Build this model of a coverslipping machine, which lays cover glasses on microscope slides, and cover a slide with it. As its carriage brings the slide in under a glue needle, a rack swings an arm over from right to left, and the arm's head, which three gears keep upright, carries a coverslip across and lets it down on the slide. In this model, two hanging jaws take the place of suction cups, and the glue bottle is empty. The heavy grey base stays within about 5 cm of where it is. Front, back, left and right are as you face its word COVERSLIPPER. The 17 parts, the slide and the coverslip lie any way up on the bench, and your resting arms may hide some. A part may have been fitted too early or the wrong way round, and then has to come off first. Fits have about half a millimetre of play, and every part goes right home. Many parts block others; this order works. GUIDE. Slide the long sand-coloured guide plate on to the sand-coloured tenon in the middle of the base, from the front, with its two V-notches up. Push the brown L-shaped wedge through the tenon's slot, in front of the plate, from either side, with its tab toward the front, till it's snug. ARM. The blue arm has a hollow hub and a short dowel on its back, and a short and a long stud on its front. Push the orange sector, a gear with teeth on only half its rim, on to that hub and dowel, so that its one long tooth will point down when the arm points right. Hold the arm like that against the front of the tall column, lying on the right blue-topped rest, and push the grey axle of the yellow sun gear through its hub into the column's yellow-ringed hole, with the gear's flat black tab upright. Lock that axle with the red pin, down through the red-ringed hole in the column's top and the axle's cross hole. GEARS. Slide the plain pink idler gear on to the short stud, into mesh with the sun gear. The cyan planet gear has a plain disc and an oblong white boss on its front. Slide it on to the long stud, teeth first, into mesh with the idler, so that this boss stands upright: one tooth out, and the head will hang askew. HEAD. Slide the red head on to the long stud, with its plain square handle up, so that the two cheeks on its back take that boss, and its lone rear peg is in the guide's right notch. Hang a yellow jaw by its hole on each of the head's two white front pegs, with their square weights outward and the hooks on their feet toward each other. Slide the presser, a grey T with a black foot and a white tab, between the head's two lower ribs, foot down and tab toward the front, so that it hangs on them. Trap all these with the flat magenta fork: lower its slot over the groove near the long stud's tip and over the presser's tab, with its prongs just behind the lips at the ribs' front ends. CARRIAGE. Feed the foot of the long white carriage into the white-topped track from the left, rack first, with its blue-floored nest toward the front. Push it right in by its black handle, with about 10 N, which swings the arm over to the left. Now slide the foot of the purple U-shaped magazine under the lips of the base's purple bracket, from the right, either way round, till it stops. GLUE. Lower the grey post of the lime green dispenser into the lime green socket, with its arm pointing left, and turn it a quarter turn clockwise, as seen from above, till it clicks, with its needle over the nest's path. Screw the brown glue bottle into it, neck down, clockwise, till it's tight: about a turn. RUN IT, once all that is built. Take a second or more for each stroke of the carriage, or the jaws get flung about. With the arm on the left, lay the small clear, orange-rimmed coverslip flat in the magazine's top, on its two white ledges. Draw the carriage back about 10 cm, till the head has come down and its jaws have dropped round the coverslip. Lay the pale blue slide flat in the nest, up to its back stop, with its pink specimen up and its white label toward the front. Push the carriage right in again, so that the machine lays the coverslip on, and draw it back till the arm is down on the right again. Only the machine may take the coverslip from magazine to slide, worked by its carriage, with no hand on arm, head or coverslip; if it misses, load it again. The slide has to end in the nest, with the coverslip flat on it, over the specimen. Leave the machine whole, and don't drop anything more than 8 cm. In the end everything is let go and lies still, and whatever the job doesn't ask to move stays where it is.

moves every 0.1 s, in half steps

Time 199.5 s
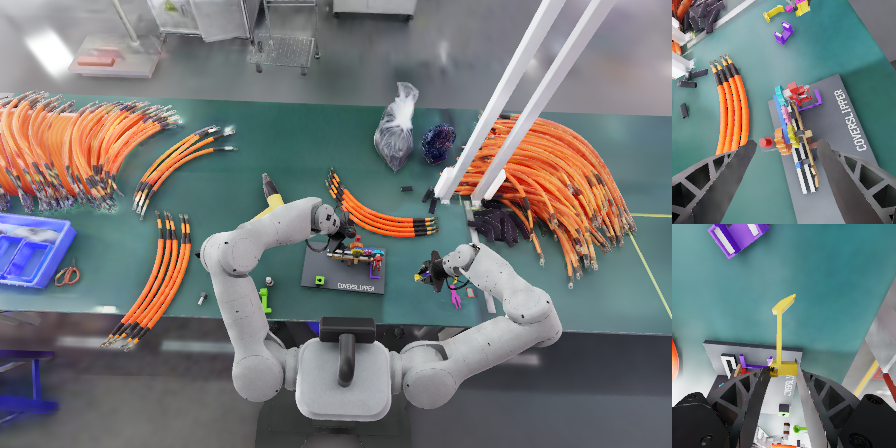C561 R581816366453588509494506400025e618705302 L520786391549586511465531412059e441689334

R484504505502498504490e500506504
R468512506505498508490e499510510
R451518509507498512490e499516516
R429522511509496515490e498524522
R415524512509496517490e496530526
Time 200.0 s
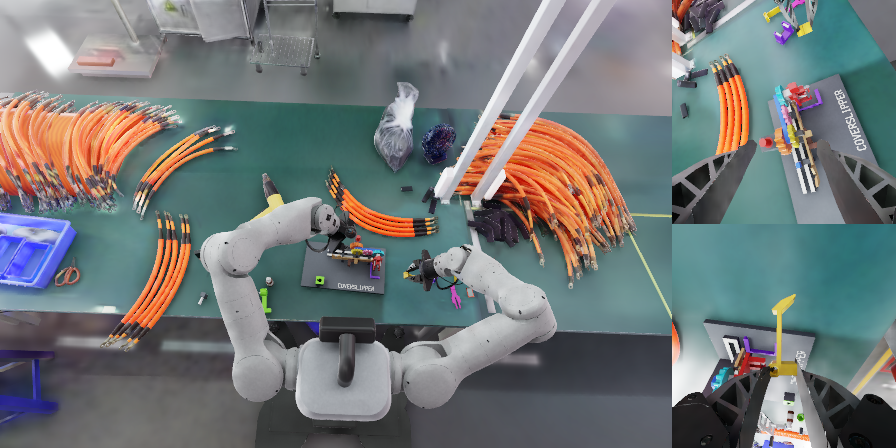C561 R569819370445582514495513401025e618710305 L520786391549586511465531412059e441689334

R400524509510496523490e496538528
R388520508510498527490e494544530
R378518504510502531490e494550528
R370510503510504535490e494558526
R369504497509508539490e494564524
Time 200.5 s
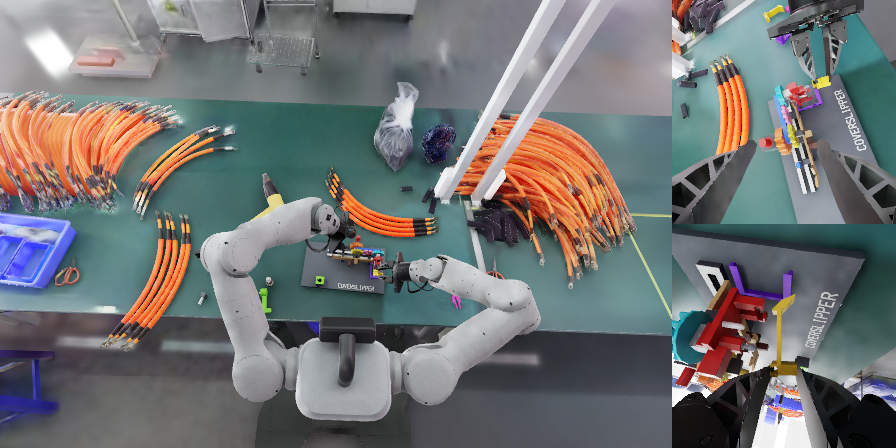C561 R540822374425562524487522403025e617722312 L520786391549586511465531412059e441689334

R372494499507514542490e493570519
R381488496503518544490e493576513
R392478500501524548490e492578507
R408474500499530548490e492580499
R426472503497534546490e491582491
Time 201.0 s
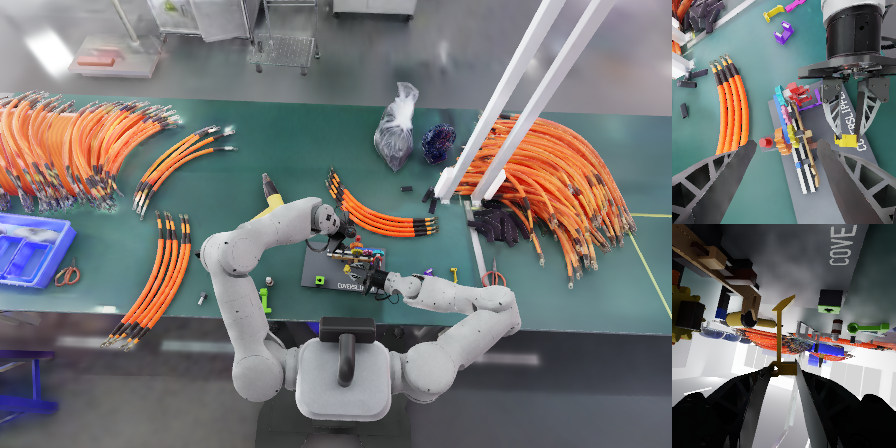C561 R513816377415527546457516411025e615741313 L520786391549586511465531412059e441689334

R448472508493538545490e491580483
R471476512489542545490e490578475
R493482515487546543490e492576466
R515494513485548539490e491572461
R535504512483548537490e491566455
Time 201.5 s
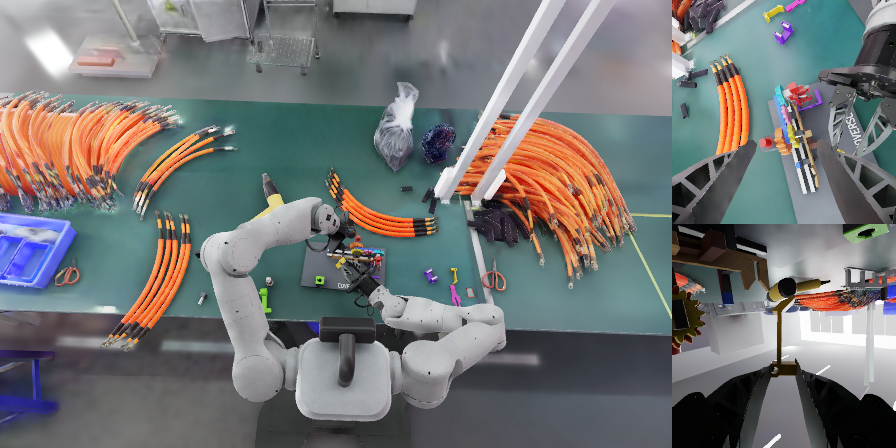C561 R512810382436504577423486437025e613760306 L520786391549586511465531412059e441689334

R549516507480550533490e493558450
R560526502478550528490e492552448
R564534492478546526490e492544448
R571538487480544523490e495538450
R567542481479540519490e495532452
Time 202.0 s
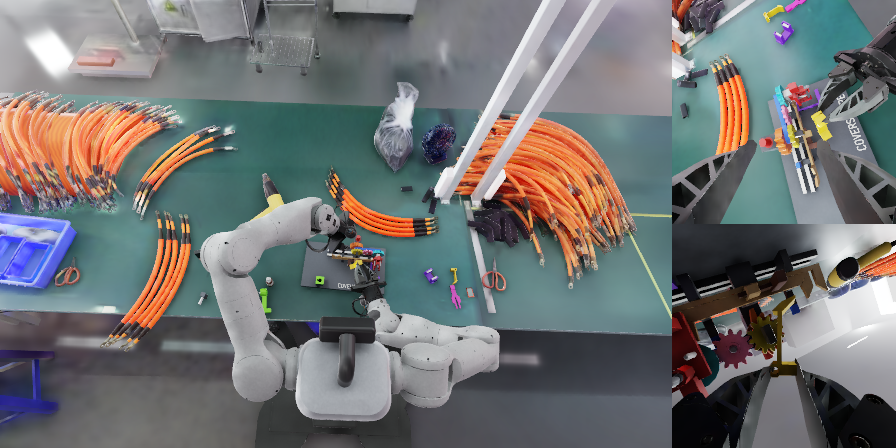C561 R529818382474509596411459479025e611771294 L520786391549586511465531412059e441689334

R563542478481536515490e495526456
R554538476485530513490e495520462
R545532479487524511490e496514468
R531524482490518507490e498510476
R517512487494510504490e499506486
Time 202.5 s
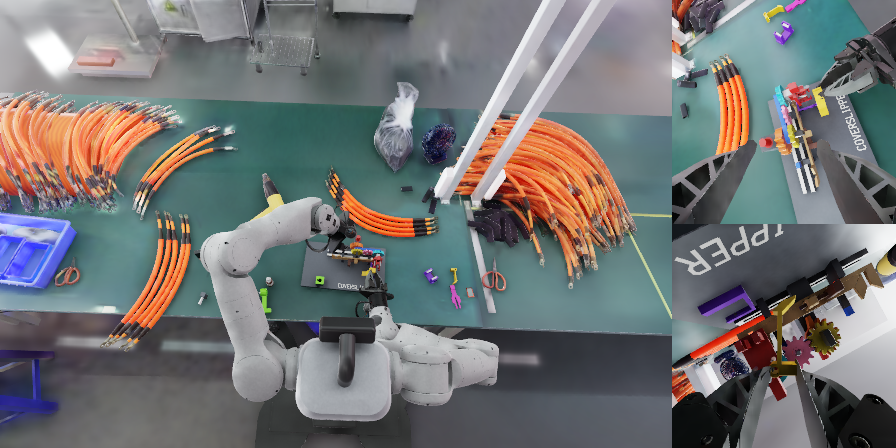C561 R541825378494519598413451505025e610776286 L520786391549586511465531412059e441689334

R504504494e500502494
hold
hold
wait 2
R502502502
R502502506
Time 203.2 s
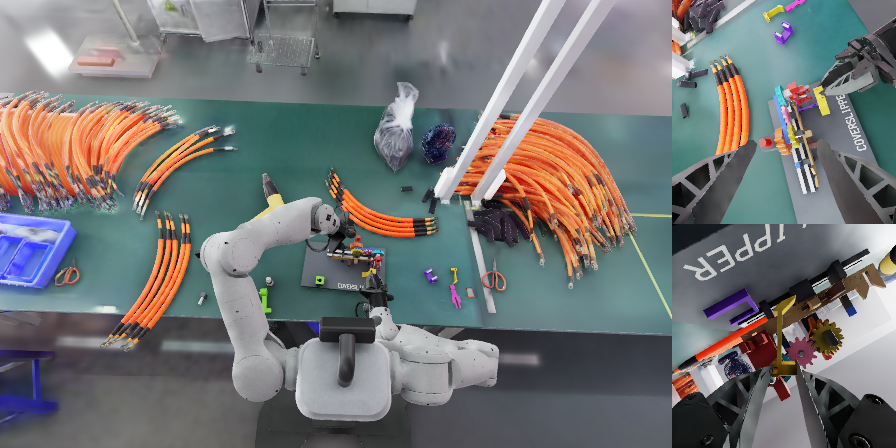C561 R542826377495520598414450506025e610776285 L520786391549586511465531412059e441689334

R501500508
R501500510
R499498508500498500490e499504488
R499498508e499506486
R500502506
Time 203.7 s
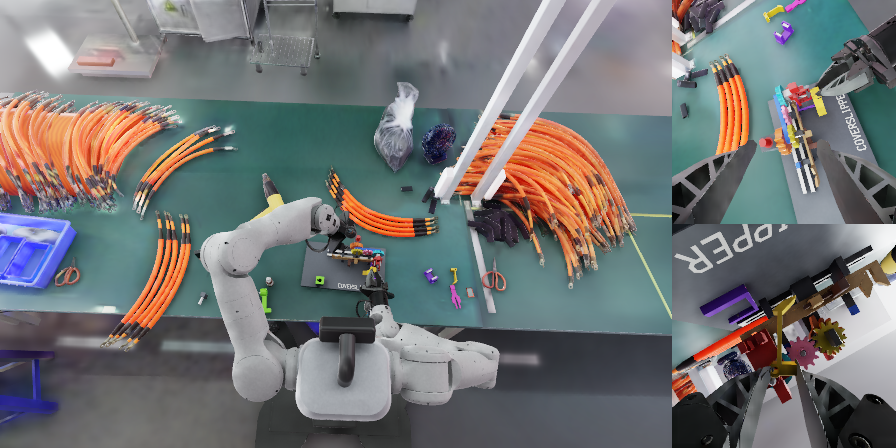C561 R542826379495520598414450506025e610776284 L520786391549586511465531412059e441689334

R499502508
R501502508498498500490
R501500508
R500496506e497504492
Re497506492
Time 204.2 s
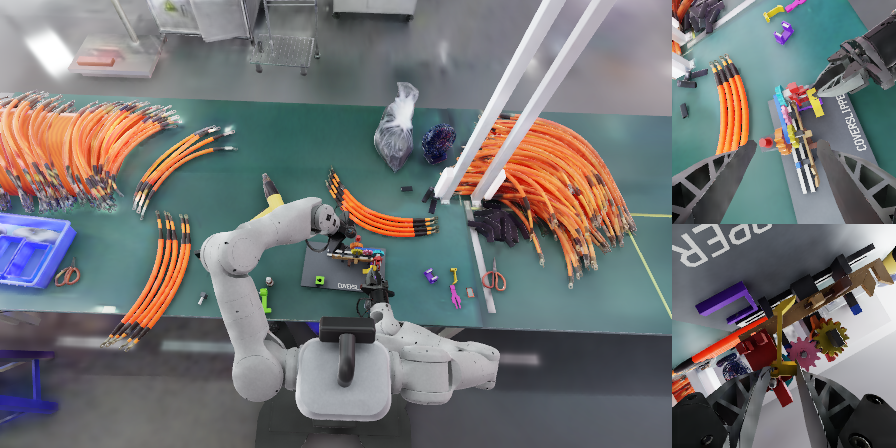C561 R542826381494521598414449506025e610776284 L520786391549586511465531412059e441689334

hold
hold
hold
hold
R496500500
hold
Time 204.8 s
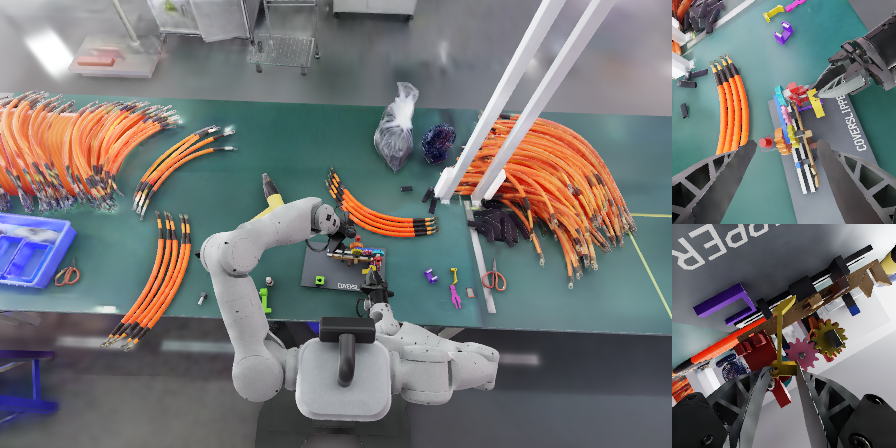C561 R542826381494521598414449505025e609777284 L520786391549586511465531412059e441689334

hold
hold
hold
R502502500
R504504500
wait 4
R502498500
R502498502
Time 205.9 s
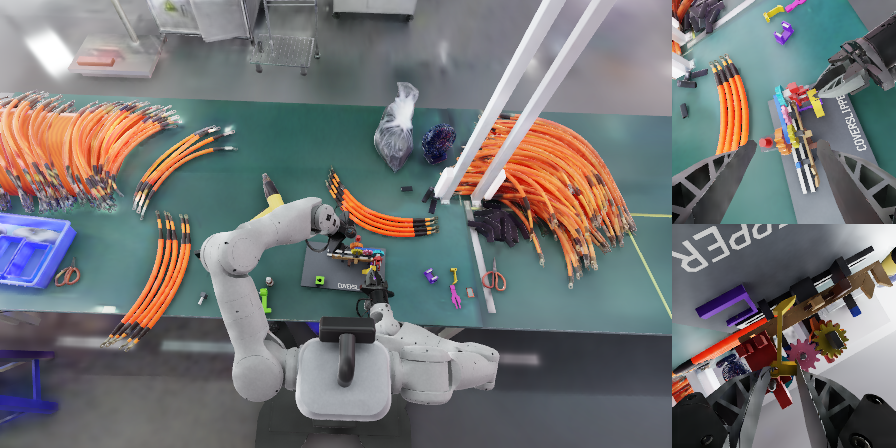C561 R542826381494521598414449505025e609777284 L520786391549586511465531412059e441689334

R502498504
R500498506
R501496508
R501496510
R499496510e495508492
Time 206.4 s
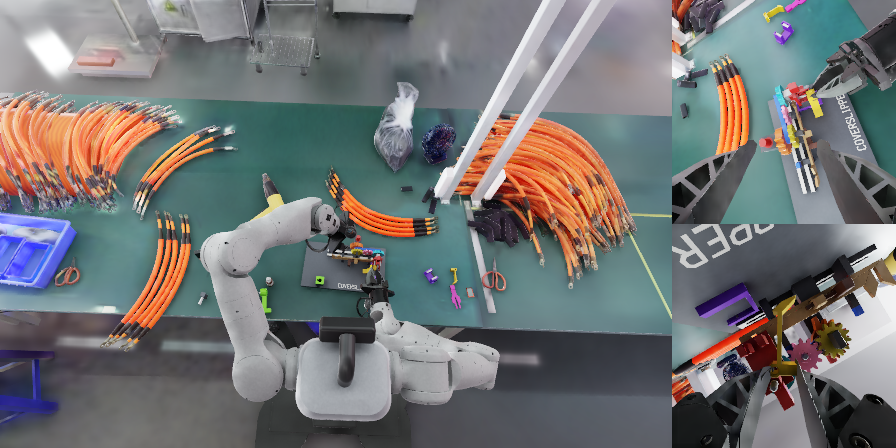C561 R542826382494521598414449506025e609777284 L520786391549586511465531412059e441689334

R499498510e493508490
R500500504
hold
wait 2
R500500504
R501500508
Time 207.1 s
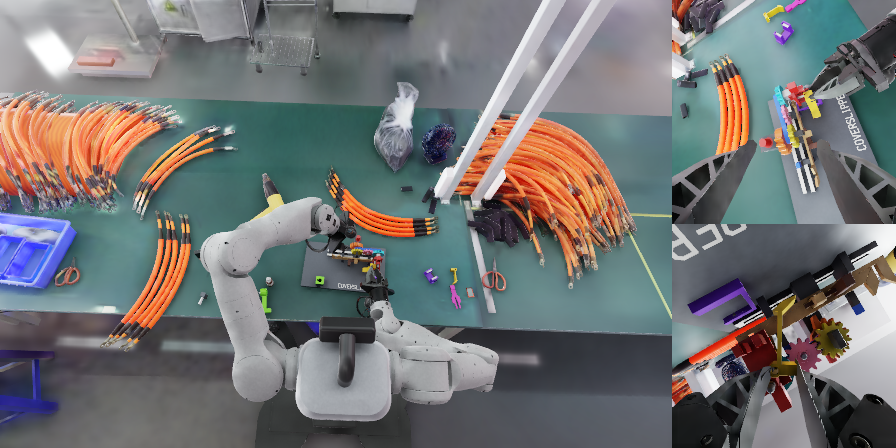C561 R542826383494521598414449505025e609778283 L520786391549586511465531412059e441689334

R501500510
R501500510
R501500510
R500500506
R500498506
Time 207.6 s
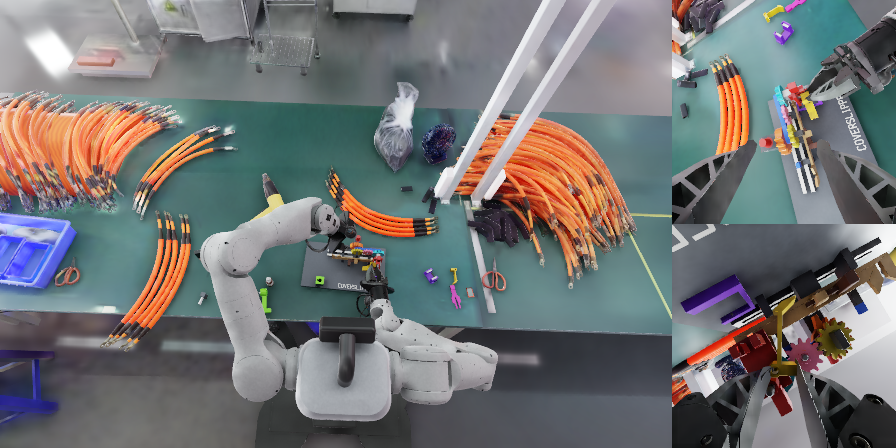C561 R542826384494521598414449505025e608778283 L520786391549586511465531412059e441689334

R501498508
R501500510
R501500510e494506494
R501498508e496506494
hold
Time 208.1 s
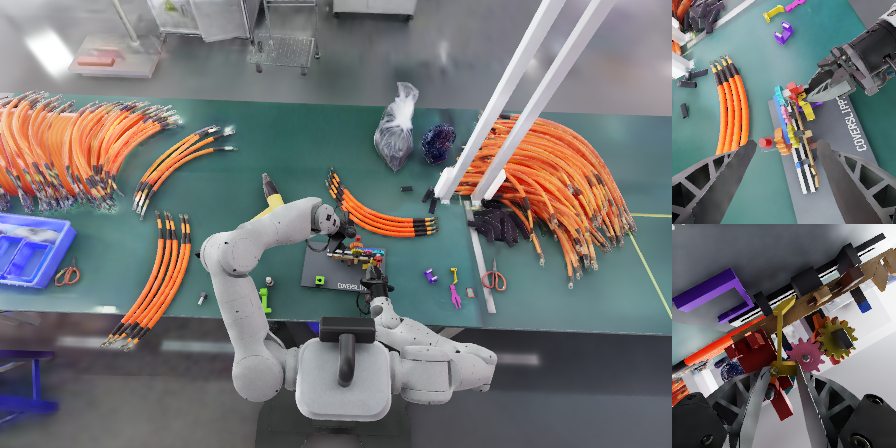C561 R543826386494521598414449506025e608779283 L520786391549586511465531412059e441689334

hold
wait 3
R500498500500500500523
R500498500500500500523
R500498500500500500518
hold
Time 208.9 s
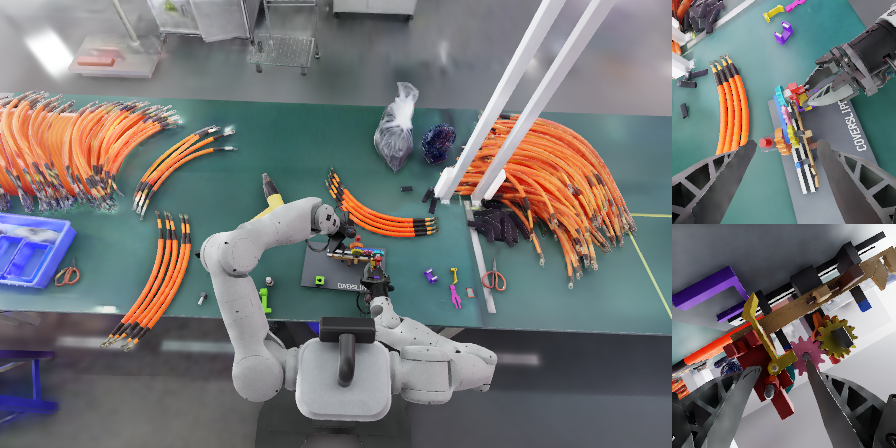C561 R543826386494521598414449506046e608779283 L520786391549586511465531412059e441689334

hold
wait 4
R501498488
R500496478
R500498474
R500496476
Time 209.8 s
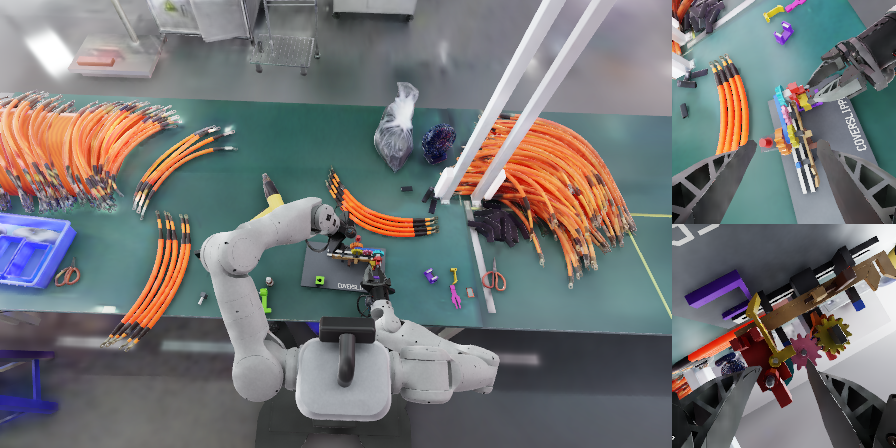C561 R543825383494521598414450505046e609778281 L520786391549586511465531412059e441689334

R502496478
R500498478
R501498480
R501486482500500502507
R501472482500500502507
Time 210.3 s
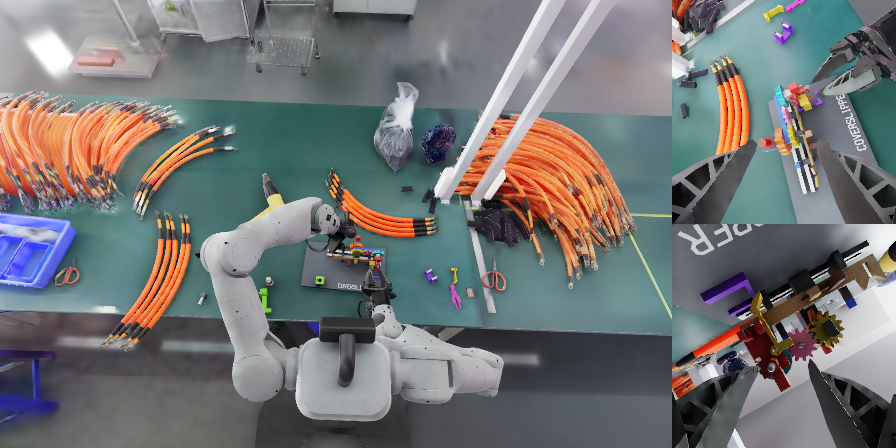C561 R543822378494521598414449506051e611776279 L520786391549586511465531412059e441689334

R501466480500500502509
R499466482500500500506
R499480490
R498494496
hold
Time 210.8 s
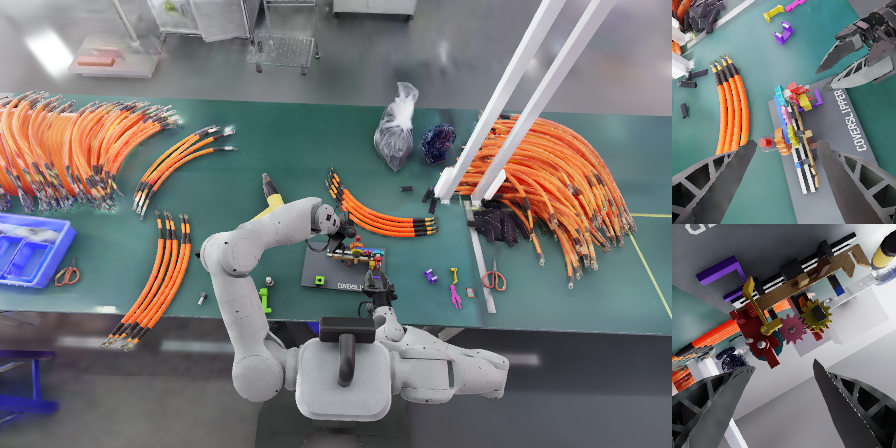C561 R543817375494521598414449505058e613773278 L520786391549586511465531412059e440689334

hold
L437524490489488511500e483498493
L329560460464468531500e455496481
L308560445456464533500e448496478
L404526471479480515500e471498486
L480502495496494502500
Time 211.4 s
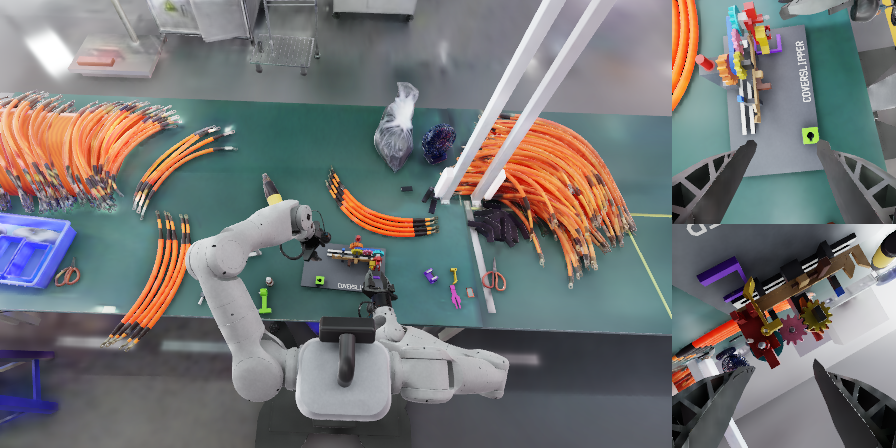C561 R543817375494521598414449506058e613773278 L492796383532595498479505402059e433688331

hold
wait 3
R504496502e502498496
R516488503498502498500e507492487
R530474504496504496500e515482479
R542460505496504494500e520474471
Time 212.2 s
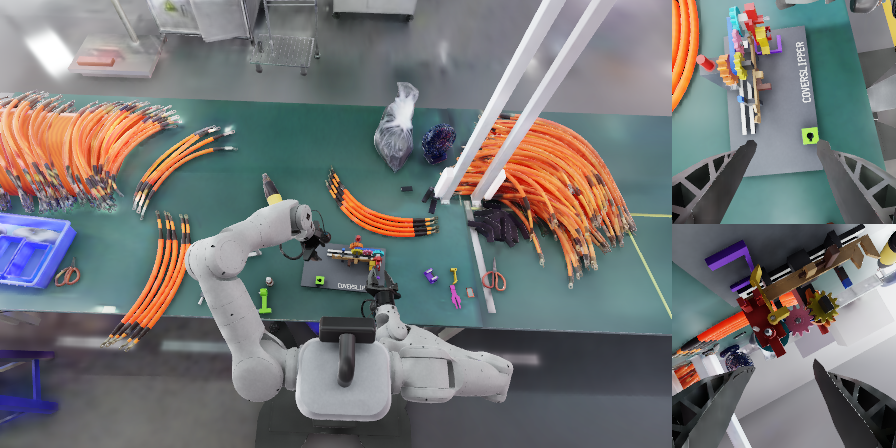C561 R548814376496523597413451508058e615771275 L492795383532595498480505402059e433688331

R547448507497502492500e524466466
R542438505497500490500e524462466
R534430502497498488500e524458468
R524428496499494488500e522454472
R514432495499492486500e521454479
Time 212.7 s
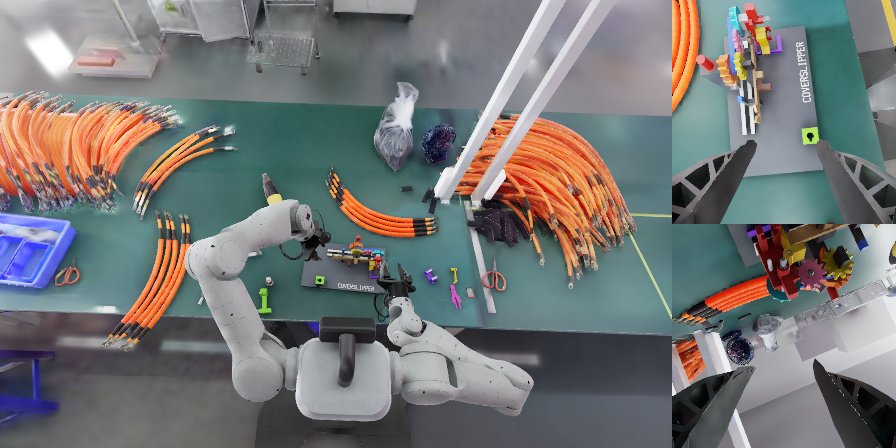C561 R557798376497526596408461508058e621761267 L492795383532595498480505402059e433688331

R501440492499490488500e517460485
R495452492501492490500e513468489
R496472494500494494500e508480495
R498488498e504490498
R498496500
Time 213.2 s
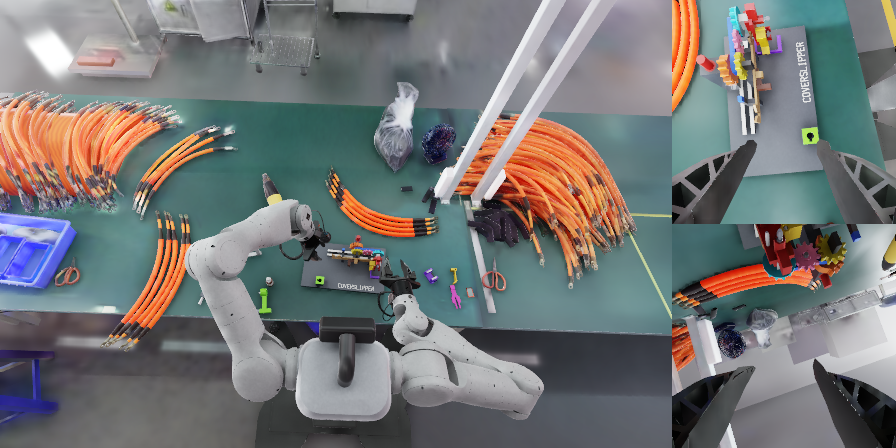C561 R557790375494527596406467504058e623756265 L492795383532595498480505402059e433688331

hold
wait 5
R502504504500498496500e500498500
R515522515497494488500e502498502
R536550530492492476500e502496502
R561576538486490467500e502496504
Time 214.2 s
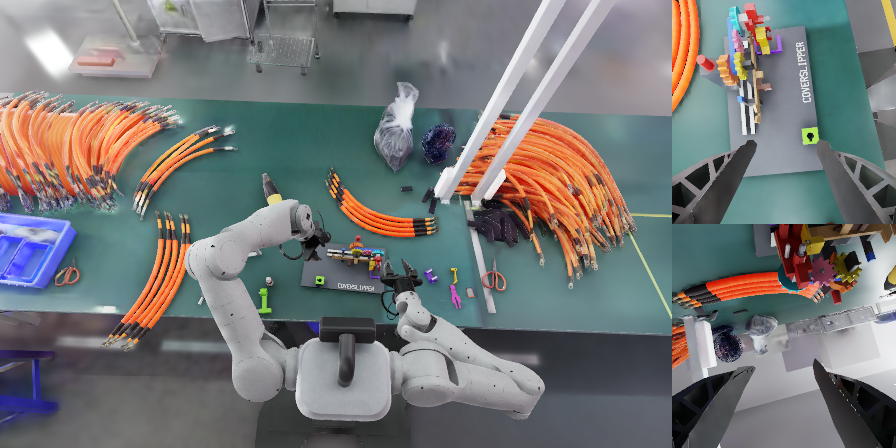C561 R560797379491532594402478499058e623755266 L492795383532595498480505402059e433688331

R587592544479490463500e502492506
R617604542471492464500e504492506
R641608534466494466500e504492506
R662602521460500473500e505490508
R673592502457504481500e505490508
